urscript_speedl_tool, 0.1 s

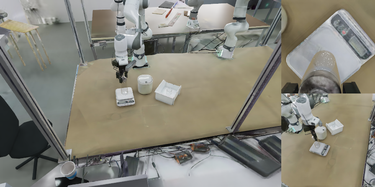R -136 856 1094, 0 100 0, -49 0 -87, 55. Camera 1051, 0 68 74, 100 0 0

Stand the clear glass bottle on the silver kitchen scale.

speedl(in_tool([-0.001, -0.002, -0.010, 0.00, 0.00, 0.00]), a=5)
rq_move(0)
